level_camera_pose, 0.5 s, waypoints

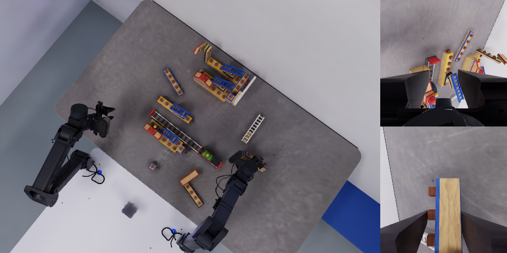R 306 1461 20, 57 73 38, -53 68 -50, 43. L -358 1343 237, 59 70 41, 31 -66 68, 40. Camera 1526, -1 99 13, 100 1 0
R577865255557573538447568450043 L410836309559570541531434568040

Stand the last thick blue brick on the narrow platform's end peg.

R574862257559565548431572488000
